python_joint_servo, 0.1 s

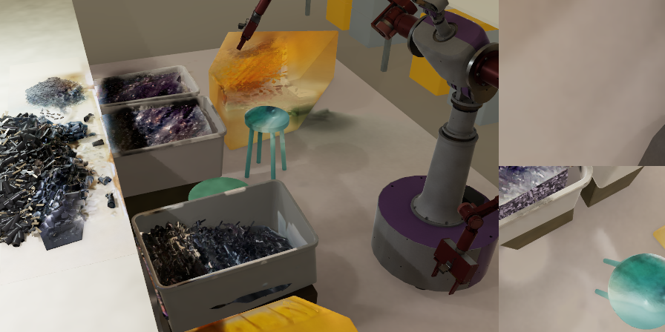R joints 89 32 -63 -68 101 60 32, 662 -817 141, 37 -31 -88, -53 -84 7, 92. L joints 74 90 -78 -83 11 46 -18, 301 391 -466, 24 -1 -97, 1 -100 1, 92. Base. Camera 1560 1428 1077, -32 -76 -56, -92 39 0
right.servo_j([1.548, 0.556, -1.100, -1.185, 1.756, 1.039, 0.553])
right.gripper.move(0.092)
left.servo_j([1.300, 1.578, -1.356, -1.447, 0.185, 0.795, -0.309])
left.gripper.move(0.092)
base.move(0.000, 0.000, 0.000)

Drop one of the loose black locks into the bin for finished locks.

base.move(0.009, -0.003, 0.015)
